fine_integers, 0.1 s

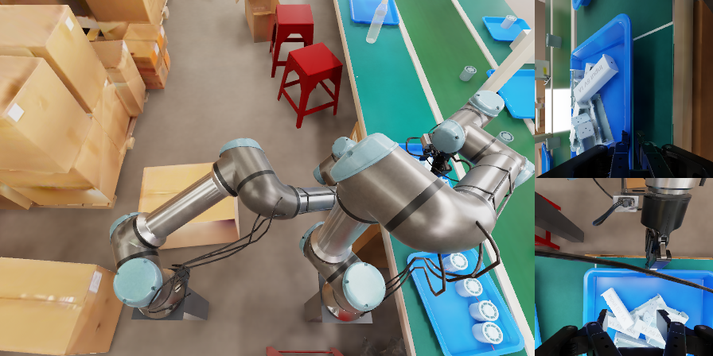R 403 -597 198, 0 0 -100, 100 3 0, 64. L 458 -538 40, 0 -77 -64, -1 64 -77, 12. Camera -130 -31 1015, 50 -1 -86, 1 -100 2
40302,-59729,19792,-21838,-22557,19,6416,45774,-53758,4007,169,-28416,13382,1241

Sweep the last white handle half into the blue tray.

40292,-59742,19775,-21837,-22559,24,6376,45717,-54179,2892,153,-28401,13424,0
